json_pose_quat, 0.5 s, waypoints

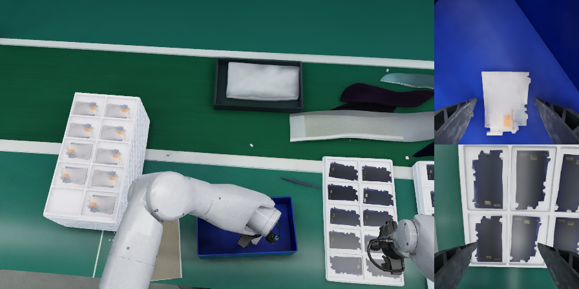R 220 -480 101, 0 0 -100, 100 -4 0, 67. L 285 -101 16, 0 0 -100, -82 57 0, 67. Camera 74 -14 1277, 37 2 -93, 3 -100 -1
{"right": {"position": [0.220, -0.480, 0.101], "rotation": [0.000, -0.721, -0.693, 0.002], "gripper": 0.067}, "left": {"position": [0.285, -0.101, 0.016], "rotation": [0.002, 0.464, -0.886, 0.001], "gripper": 0.067}}

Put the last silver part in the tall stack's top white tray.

{"right": {"gripper": 0.068}, "left": {"position": [0.285, -0.100, 0.016], "rotation": [0.002, 0.465, -0.885, 0.001], "gripper": 0.042}}
